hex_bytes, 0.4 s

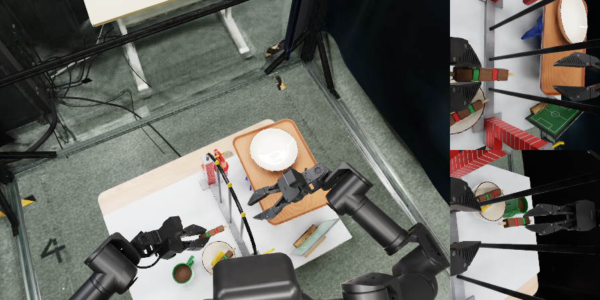R 72 1159 343, -78 54 -32, -34 6 94, 44. L -96 1183 266, 64 70 30, 42 0 -91, 21. Camera 1359, -2 90 44, 100 2 0

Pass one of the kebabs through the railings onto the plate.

8217EC85B87E7AF6EC96B800800800800800800FFF
